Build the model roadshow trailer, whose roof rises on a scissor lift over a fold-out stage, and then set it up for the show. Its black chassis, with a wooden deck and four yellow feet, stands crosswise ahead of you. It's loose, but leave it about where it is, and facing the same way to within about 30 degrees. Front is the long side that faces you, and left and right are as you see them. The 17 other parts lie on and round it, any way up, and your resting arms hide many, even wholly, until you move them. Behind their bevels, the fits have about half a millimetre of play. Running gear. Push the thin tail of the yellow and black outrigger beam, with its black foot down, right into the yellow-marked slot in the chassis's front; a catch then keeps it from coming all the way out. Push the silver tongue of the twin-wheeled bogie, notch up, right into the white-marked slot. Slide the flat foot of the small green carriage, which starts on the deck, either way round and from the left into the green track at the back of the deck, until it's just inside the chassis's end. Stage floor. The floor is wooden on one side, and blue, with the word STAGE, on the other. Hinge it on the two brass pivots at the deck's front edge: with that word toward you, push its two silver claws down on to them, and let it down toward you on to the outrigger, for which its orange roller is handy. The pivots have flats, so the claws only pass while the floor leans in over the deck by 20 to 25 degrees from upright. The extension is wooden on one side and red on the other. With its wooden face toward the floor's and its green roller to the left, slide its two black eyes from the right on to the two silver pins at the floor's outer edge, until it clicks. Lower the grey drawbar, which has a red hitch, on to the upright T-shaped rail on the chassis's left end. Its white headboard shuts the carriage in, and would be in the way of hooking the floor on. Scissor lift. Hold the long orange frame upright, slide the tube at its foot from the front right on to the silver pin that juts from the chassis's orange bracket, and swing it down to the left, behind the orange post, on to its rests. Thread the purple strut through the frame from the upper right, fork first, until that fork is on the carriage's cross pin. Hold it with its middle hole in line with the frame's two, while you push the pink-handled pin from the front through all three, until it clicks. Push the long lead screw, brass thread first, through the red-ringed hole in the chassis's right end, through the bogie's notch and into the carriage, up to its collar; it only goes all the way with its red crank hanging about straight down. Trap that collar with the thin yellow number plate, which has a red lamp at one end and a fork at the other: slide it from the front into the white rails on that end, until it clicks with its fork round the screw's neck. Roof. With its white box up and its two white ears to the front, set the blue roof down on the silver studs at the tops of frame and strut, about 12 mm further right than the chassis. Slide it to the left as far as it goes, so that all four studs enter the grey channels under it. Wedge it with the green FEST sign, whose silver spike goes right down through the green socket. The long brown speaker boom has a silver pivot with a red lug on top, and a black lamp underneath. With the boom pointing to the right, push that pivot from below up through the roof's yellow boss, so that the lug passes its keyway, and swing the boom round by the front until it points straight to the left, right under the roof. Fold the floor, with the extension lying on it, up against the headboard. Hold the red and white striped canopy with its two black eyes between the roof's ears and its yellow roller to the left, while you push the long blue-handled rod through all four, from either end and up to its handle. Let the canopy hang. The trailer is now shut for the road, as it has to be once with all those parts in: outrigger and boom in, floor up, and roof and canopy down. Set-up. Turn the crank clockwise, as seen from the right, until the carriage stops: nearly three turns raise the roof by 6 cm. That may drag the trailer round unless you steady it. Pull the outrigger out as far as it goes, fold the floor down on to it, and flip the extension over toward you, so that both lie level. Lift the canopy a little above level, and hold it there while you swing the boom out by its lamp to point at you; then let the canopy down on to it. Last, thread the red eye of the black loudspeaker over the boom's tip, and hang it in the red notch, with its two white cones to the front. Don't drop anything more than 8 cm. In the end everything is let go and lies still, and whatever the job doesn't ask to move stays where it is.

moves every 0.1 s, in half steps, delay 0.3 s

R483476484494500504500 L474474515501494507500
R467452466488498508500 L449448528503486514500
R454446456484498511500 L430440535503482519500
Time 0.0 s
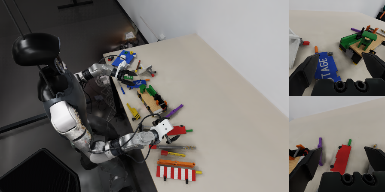C550 R538676350580531551546522414082e458666316 L491680429593534484488487402083e408670420

R449456456486498513500 L428450534502482520500
R448468458487498516500 L428462534502482520500
R448476454485498515500 L428472536502482520500
R446486448483498514500 L424480539502480520500
R444490448483498514500 L421486542501480522500
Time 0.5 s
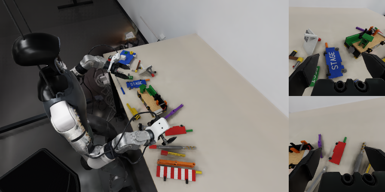C550 R530667342578542547545515412082e458663310 L479670436589545496501489401083e404667424

R459492463489498510500 L443490530502484516500
R459492463488498512500e490474463 L442490529501484518500
R456492457487498514500e483464453 L436490533501482518500e449456526
R449490452485498515500 L428486534500484520500
R462492468493498512500 L448488523497488512500
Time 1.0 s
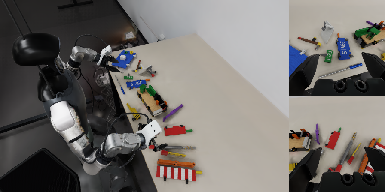C550 R520664332573554542546508411082e457658302 L465666443582556509515493401083e399662428

R469492471493500510500 L458486521498488510500
R473492473494500508500 L460490522498488510500
R473494471492500508500 L460490522500490511500
R478492475496500505500 L467492521499490506500
R483492479496502505500 L472492519499492506500
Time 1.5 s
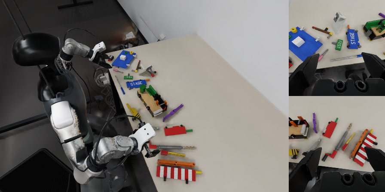C550 R512662324568564537547502412082e453651294 L453664449573566517525497403083e391655431

R486492483e477472477 L478494516500492504500e470470500
R489494484498502504500e476470479 L478494515500494504500e468466499
R491494485 L484492513499494502500
R494490489502502501500 L487486514500494500500
R491492485499502502500 L486490513499494502500
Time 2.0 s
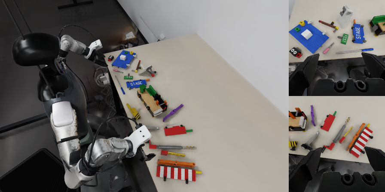C550 R507662320565568534547499412082e449646289 L447663452568570521530499405083e385649432

R494494489e480468485 L484494511500494504500e477470497
R495496491e482472486 L490496509e477472497
R502492496 L497492507
R505492498 L503490508500496496500
R502496494 L499494508
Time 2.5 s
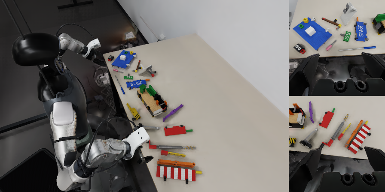C550 R505662318564570532547497412082e446643287 L444663453565573522532500405083e382646431

R503496493 L497496507
R502496494 L498498506
R500500496 L498498504
hold
hold
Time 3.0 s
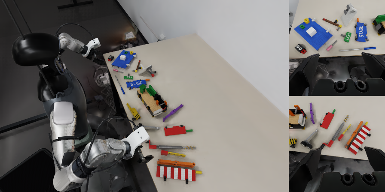C550 R506661318565569533547499412082e445641287 L445662453567571523533499406083e381644431

hold
hold
R521506518506500492500 L525514493493508495460
R540510535512500483500 L552526485487516490460
R547514542513500480500 L559534484485516489468
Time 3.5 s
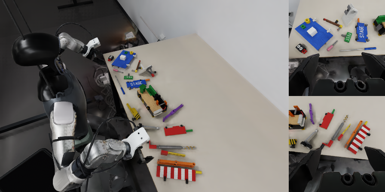C550 R506661318565569533546499411082e445642287 L445662454566571523533499406083e381644432

R546510550512496477500e509530515 L557538470486522496487e519498512
R545506563512492472500e512534518 L557536455490530498495e522494514
R534502556510492476500 L544526458494528499500
R527496564510490476500 L540522454496528500500
R524488571511488474500 L536522448497532501500
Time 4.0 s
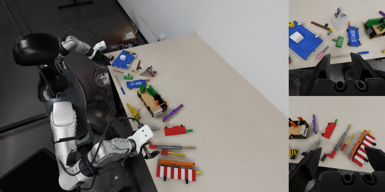C550 R515663329574553541548502412082e447649290 L457667448573568504517488402037e386645434

R518488564510488476500 L529518454499528502500
R513482565510486476500 L525518452499528502500
R509478574511484474500 L526518446499532502500
R507476569510486476500 L523512451500528500500
R501486542504492486500 L521516446501532503500
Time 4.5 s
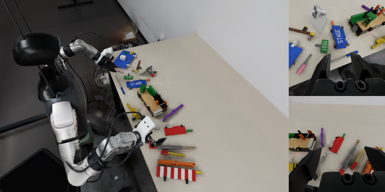C550 R520661341578537551555501416082e450654295 L464671438572568487496485401037e391644436

R498492519501496494500 L523516436501538503500
R498494510 L525520426502544501500
R499494508 L524522425500546500500
R499494508 L522524424499546502500
R499494508 L523524427500546500500
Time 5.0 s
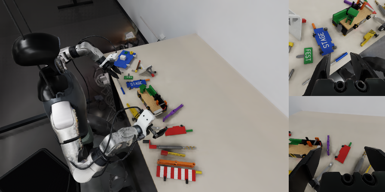C550 R520659347578530555558500418082e451657297 L470674425566568468470485406037e398645438

R499494506 L522528429500544500500
R501496503 L523530432501544498500
L524532434505544498500
L522532440508544497500
L515522461507530499500
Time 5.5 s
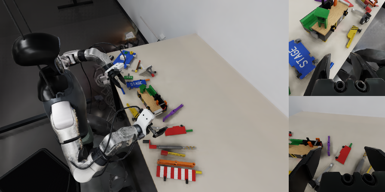C550 R520659348578529556559499419082e451657297 L475678411554567449443484419037e407647438

L510522467507528499500
L509520469508528497500
L512518466509528495500
L508512477506520496500
L509510480506518496500
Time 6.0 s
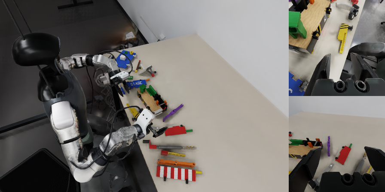C550 R520658348578529556559499419082e451657297 L478684402540569439424487436037e416650437

L508506482506516496500
L511506481506516496500
L508506482506516496500
L509504480504516495500
L508504482506516496500
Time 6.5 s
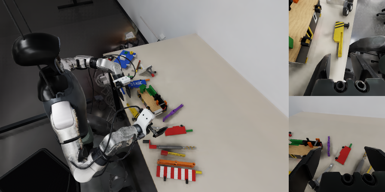C550 R520658348578529556559499419082e451657297 L479687399534571438419489443037e420651435

L510502482504514495500
L508498486503510497500
L507494490502506496500
L505492493502506496500
L505490493502504496500
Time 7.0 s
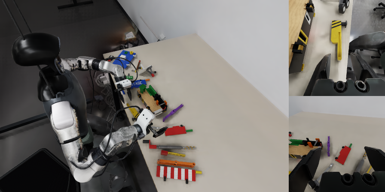C550 R520659348578529556558499419082e451657297 L480690397529572437414490449037e423652434

L505492493502504496500
L506490492
L505492493
L502496494
hold
